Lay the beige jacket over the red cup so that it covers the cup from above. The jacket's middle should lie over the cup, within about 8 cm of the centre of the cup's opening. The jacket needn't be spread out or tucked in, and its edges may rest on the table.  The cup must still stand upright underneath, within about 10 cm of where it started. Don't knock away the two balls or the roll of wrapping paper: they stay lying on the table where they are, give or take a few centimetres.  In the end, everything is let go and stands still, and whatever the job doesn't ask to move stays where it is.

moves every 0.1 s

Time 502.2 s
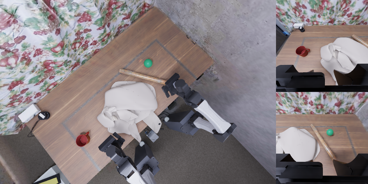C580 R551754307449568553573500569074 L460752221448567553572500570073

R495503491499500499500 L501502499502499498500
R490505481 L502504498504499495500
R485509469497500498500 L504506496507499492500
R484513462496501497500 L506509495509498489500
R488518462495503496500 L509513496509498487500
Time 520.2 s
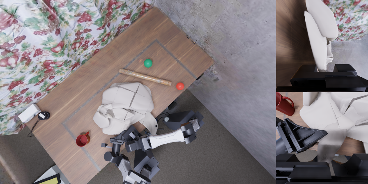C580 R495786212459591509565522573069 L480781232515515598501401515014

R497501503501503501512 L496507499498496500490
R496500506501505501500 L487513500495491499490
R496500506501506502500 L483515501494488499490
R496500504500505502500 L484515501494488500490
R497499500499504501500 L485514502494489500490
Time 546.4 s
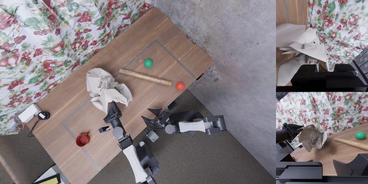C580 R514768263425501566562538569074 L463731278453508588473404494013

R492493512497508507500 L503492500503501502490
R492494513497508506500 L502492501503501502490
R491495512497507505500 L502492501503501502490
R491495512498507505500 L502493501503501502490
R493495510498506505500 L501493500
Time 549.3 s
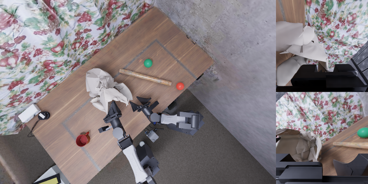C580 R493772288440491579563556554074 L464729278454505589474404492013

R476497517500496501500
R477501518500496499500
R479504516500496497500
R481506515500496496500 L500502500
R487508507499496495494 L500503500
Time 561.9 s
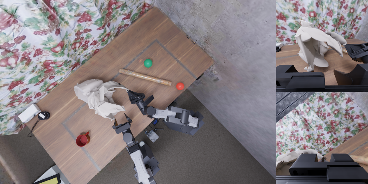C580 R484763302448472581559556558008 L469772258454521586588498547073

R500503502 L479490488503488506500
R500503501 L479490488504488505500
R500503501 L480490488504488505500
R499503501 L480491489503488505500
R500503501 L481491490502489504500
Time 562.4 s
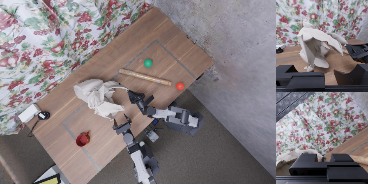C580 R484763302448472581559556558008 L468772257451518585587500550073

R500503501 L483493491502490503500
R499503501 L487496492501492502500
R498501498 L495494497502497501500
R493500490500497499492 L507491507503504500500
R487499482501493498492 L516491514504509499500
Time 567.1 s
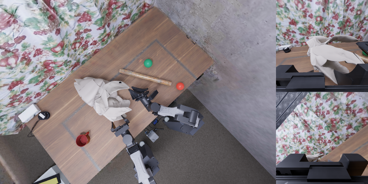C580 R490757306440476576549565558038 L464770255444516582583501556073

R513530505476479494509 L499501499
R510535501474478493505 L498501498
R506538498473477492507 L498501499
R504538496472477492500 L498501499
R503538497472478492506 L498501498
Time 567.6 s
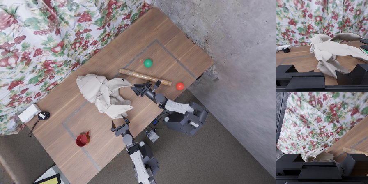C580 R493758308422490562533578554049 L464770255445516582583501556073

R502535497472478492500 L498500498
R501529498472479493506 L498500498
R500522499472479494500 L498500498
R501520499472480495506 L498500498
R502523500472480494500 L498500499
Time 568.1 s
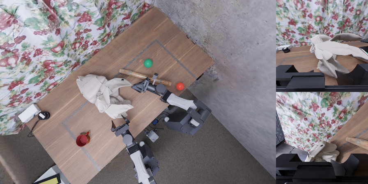C580 R492759309409501541521588543056 L464770255445516582583501556073

R503529501471481493506 L498500499
R503534502470481492500
R504538503468481491506
R505537503468481491500
R505534504468481491507
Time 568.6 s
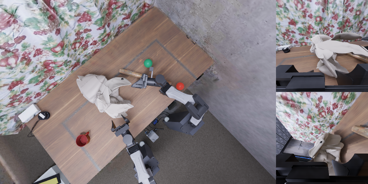C580 R492758309401506511509596526065 L464770255445515582583501556073

R506531505468482491500
R506529506468483491506
R507528507468483491500
R507527508470486490505
R507527508472489490500
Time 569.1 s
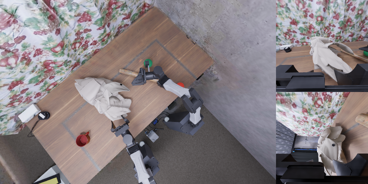C580 R492758313401506489505600508072 L463771254443516580581501558073

R506529498476491489500 L502500501
R503532492479493489500 L502497503
R502533491482495489500 L503497503
R501533494484497489500 L502497503
R500534496485498489500 L502497502
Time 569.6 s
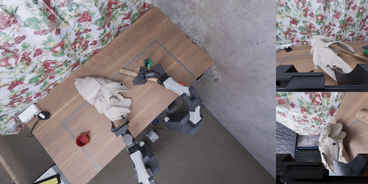C580 R494757313402505483505600501073 L463771254443517580581501558073

R500534496486498489500 L502497502
R500531497487499490500 L501497502
R500523497489499492500 L501497502
R501512496493499494500 L500497501
R501506496496499497500 L500497501
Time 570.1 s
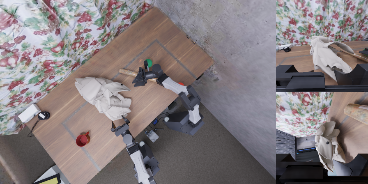C580 R493765312402511481513599490073 L464771255444517581582501557073

R500503497 L500498500
hold
hold
hold
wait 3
R498504500499500502500
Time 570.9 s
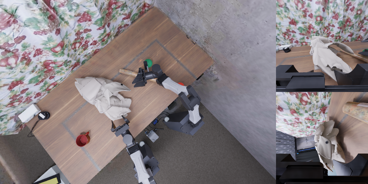C580 R493765312403511480514598488073 L464770255444516581582501557073

R495509500498499505500
R492513500497499508500
R490517499496498509500
R488514498496498511500
R486508498497498513500
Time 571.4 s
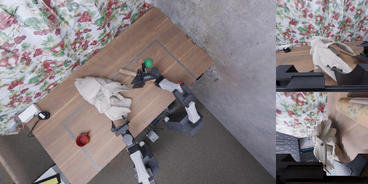C580 R490774311403505478509598480073 L464770255444516581582501557073

R480498498499499513500
R474489498501499513500
R469478498503500511500
R467474499504502509500
R467478499504503507500
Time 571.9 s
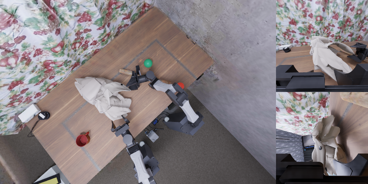C580 R480774308404495474501598478073 L464770255444516581582501557073

R468484501503503505500
R469491501501503502500
R471495501499503500500
R480498503499503500496
R487500505499503500500
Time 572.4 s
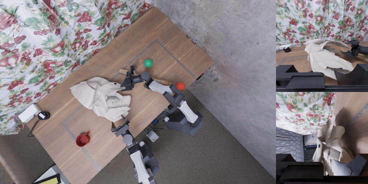C580 R471770306404492474498598480072 L464770255444516581582501557073

R493502506500503499500
R495502505
R495500504
R495499504
R496499503
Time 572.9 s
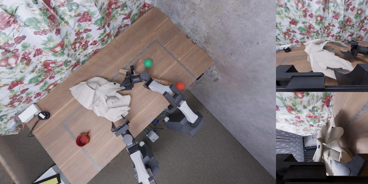C580 R470770307403493476498598479068 L464770255443516581582501557073

R497499502501501501460
R498502500501501501460
R499503500500500500460
R500502499500500500466
R501502497500499500480
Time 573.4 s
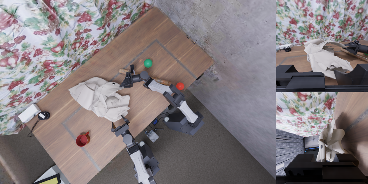C580 R469769309403492479497598480015 L463771254443517580582501558073

R501505496500498499485 L500497502
R501505496500498499485 L500497502
R501505496500498499485 L500497502
R501505496 L500497502
R501505496 L500497502
R501505496 L500497502
R501504497 L500497502
R501504497 L500497502
R501504497 L501497502
R501494496502499497490 L500497502
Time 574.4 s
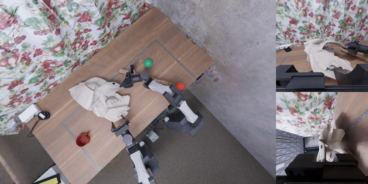C580 R469769309403492479497598480015 L463771254443517580582501558073

R501484496505499494490 L501497502
R501471495508499491490 L506496493
R501459494510499488490 L512494485
R501454494511499488490 L519493473
R500450495511499489490 L525492465
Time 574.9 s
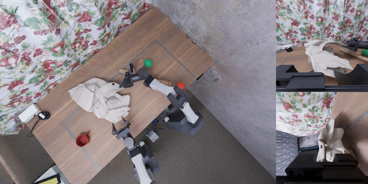C580 R469764306403506475509599487014 L466768249443514581582501557073

R500452498510501492490 L523497469
R502449505510504493490 L526508474500498493500
R504447511511507492490 L528516478501497487500
R504453516510509495490 L527524487504496480500
R505458517508510498490 L522530495505494476500
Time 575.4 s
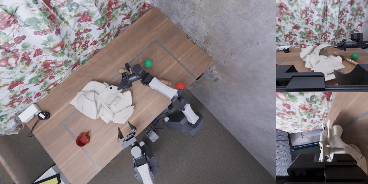C580 R468757301407519468521598496011 L477760244447506585584489553073

R506463518506510501488 L517543501503493473500
R505464518506510502489 L516548503502493472500
R504463519506510504489 L515545503504493472500
R503462518506510504490 L514538504506492473500
R503463516506509505490 L515535505507492473500
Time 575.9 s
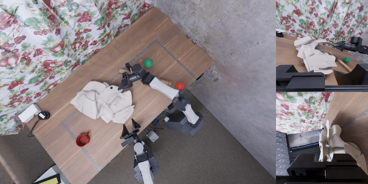C580 R468756302407522470525597496011 L485768249448511585575459551073

R502466515506508505490 L515534506507492473500
R502471513505506505490 L514534505508492473500
R501480508503503504490 L512533504507492475500
R500489503501501503490 L508530500504493481500
R499495498 L506526499503493483500
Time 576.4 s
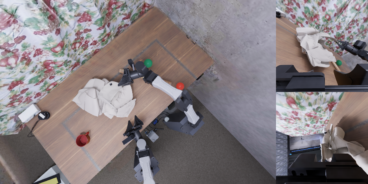C580 R469749307405521479522598500010 L491772254450513585560434545073

R498497494499498502490 L505524498502493485500
R498496494499498502490 L505526497500494486500
R499497495499498502490 L504529496498494488500
R500498496 L501528494496494490500
R500499496 L501529494496494491500
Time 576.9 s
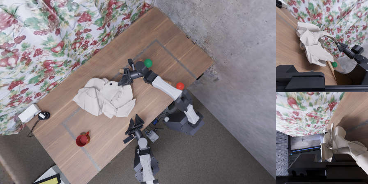C580 R469748307404520479520598499010 L494772257449511586550423540073

R500500496 L502529494496495491500
R500502497 L503531495496495490500
R500503497 L501530493495495492500
R500504498 L499528491494495494500
R501503499 L497526490493495496500
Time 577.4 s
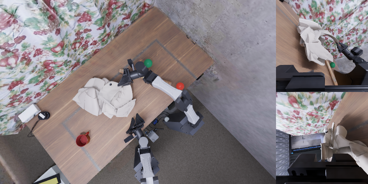C580 R469747306404519478519598499010 L496773258449511586543418536073

R501503500 L497526490492496497500
L497527490491496498500
L498528490491496498500
L498526491491497499500
L499520493493498499500
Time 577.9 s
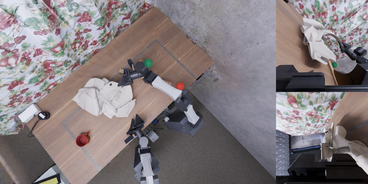C580 R469748306404519478520598499010 L495778256448516584541418541073

L498512496495499499500
L499505498
L500502500
hold
L500497501
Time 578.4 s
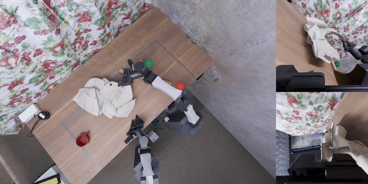C580 R469748306404519478520598499010 L495781255447520582540420545073

L500496501
L500496501
L500496501
L500496501
L500496501
L500496501
L500496501
L502496505503497499500
L504496508505495497500
L508497514508491494500
L509496518511488492500
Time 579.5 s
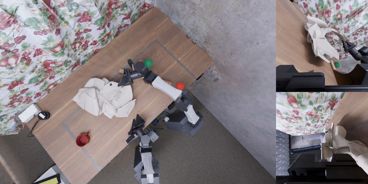C580 R469748306404519477520598499010 L498782257445520581536418544073

L508494520513485491500
L505491519515483491500
L503490519516482491496
L502491518516482491500
L501493518516482491500
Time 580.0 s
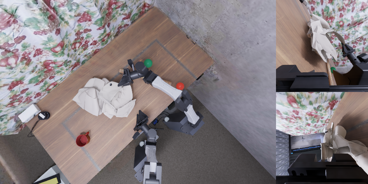C580 R469748306404519477520598499010 L502781264435516574522410538066

L501494518516482491500
L500495519515482491500
L499496519515483491500
L498498519514483492500
L498504517512484493500
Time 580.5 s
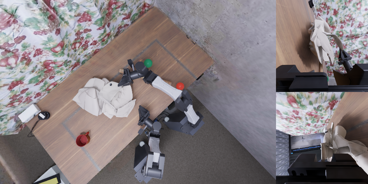C580 R469748306404519477520598499010 L504778274422510562505402521068

L498507510507488496500
L498508508505489496500
L498508507505490497500
L499507510505491497500
L501509509503493498500
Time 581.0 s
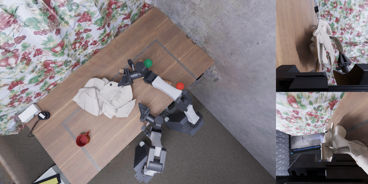C580 R469748306404519477520598499010 L503778279416508553498401511068

L501510507502493498500
L501509507502494498500
L502510508502494498500
L502511507502494498500
L502511505500495499500
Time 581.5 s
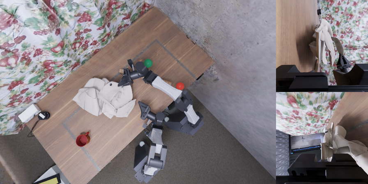C580 R469748306404519477520598499010 L503778282413508548494400505068

L502511502499497500500
L501510499498498501500
L501510499
L502510500
L502510500
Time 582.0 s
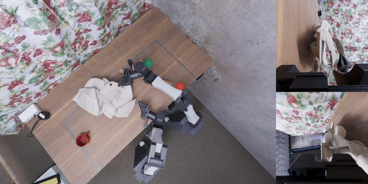C580 R469748306404519477520598499010 L503779282412508546494400505068

L502508501
L502503501
L501498501
L500497501
L500498501
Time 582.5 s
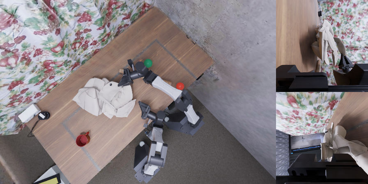C580 R469748306404519477520598499010 L503781282411508546494400506068

hold
hold
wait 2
L495503505500499500500
L491507509500497500500
L485509512499497500505
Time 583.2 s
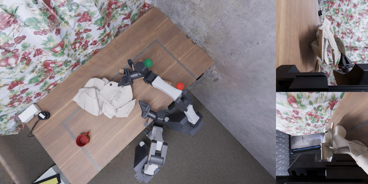C580 R469748306404519477520598499010 L504781285411508546494400505069

L480510511499497500505
L474508509
L473506510
L476505511
L478504512
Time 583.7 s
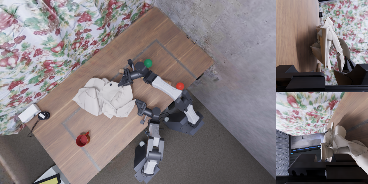C580 R469748306404519477520598499010 L495784288410508542494400505073

L478503512
L477503512
L484503509
L484502509
R501500498 L481500508
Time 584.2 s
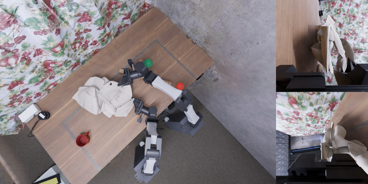C580 R469748307404519479520598500010 L491785291410508543494400507073

R501500497 L479499508
R501500497 L480498507
R501500496 L480495507
R501500495499497499490 L479493507
R501500495499497499490 L478492506
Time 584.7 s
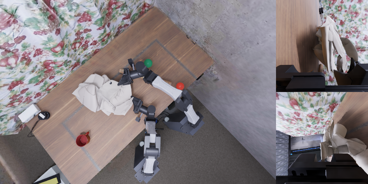C580 R469748308404519480519598500010 L489788293411510545494401509073

R501500495499497499490 L475491506503498500500
R501500495498497499490 L475490505504498500500
R501501495498497499490 L476489504504497500500
R501502495498497499490 L477488502504497500500
R501502495498497499490 L478487501505497499500
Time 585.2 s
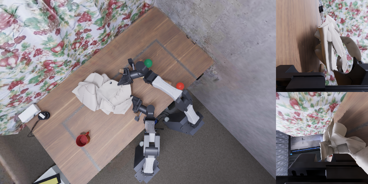C580 R469747308404519480520598500010 L488789294412510546494401511073

R501502495 L478487501505496499500
R501502496 L478487500505496499500
R501503496 L479487500505496500500
R501506496 L483488499505496500500
R501508496 L486487499505496500500
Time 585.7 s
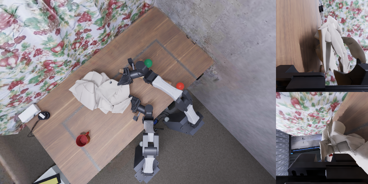C580 R469745307404518479519598500010 L485790295412511546494401512072

R501509497 L489486499506496500500
R501508498 L491486500506497500500
R501509498 L491485500506497500500
R500509498 L491486500506497500500
R500509498 L491485500506497500500
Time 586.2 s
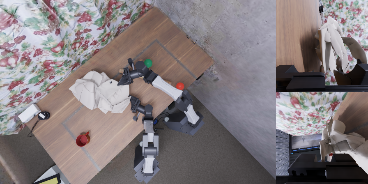C580 R469745307404518479519598500010 L485790295412511546494401513072

R500509498 L492485500506497500500
R500509498 L492485500506497500500
R500509499 L492485500506497500500
R500509499 L492485500506497500500
R500510500 L493485500506497500500
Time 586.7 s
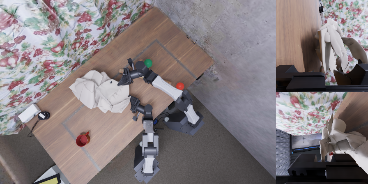C580 R469745307404518478518598499010 L484790295412511545494401513072

R500510500 L493485500506497500500
R500510500 L493485500507497500500
R500510500 L494485500507497500500
R500510500 L494485501507497500500
R500510500 L494485501507498500500
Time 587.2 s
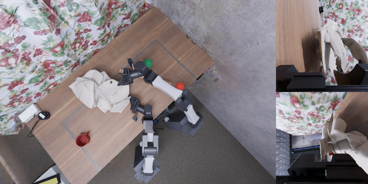C580 R469745307404518477518598499010 L484790294411511545494401513072

R500510500 L495485501507498500500
R500510500 L495485501507498500500
R500510500 L495485501507498500500
R500511500 L495485501507498500500
R500510500 L495485501507498500500
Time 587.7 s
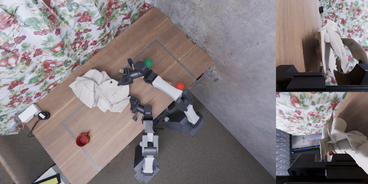C580 R469745307404518477518598499010 L484790294411511545494401513072

R500511500 L496485501507498500500
R500511500 L496485501507498500500
R500511500 L496485501507498500500
R500510500 L496485501507498500500
R500511500 L496485501507498500500
R500511500 L496485501507498500500
R500510500 L496485501507498500500
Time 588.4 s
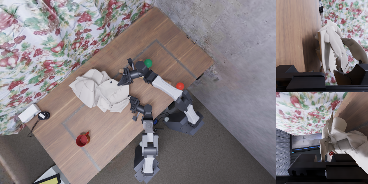C580 R469745307404518477518598499010 L484790294411511545494401513072

R500511500 L498484496507498501492
R500511500 L499483493508498503492
R499511501 L499485492507498503500
R499510502 L500489488506498504500
R499511502 L500489487507498504500
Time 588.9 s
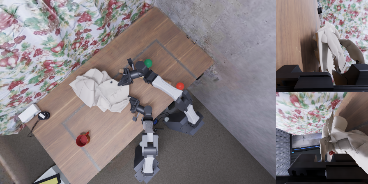C580 R469745306404518476518598499010 L483788293411507544497401510060

R499510502 L500489487508499504500
R499510502 L499490486507499505496
R499510502 L499491486506500505500
R499508502 L500491488506500504500
R498505502 L501494490504500503505
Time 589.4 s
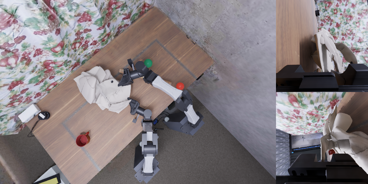C580 R469746306405518476519598499010 L482786290410501543502400505053

R498504502 L502495493504500502505
R499504502 L503496495503501501505
R499504501 L503496496
R499504500 L504497496
R499503500 L504497498
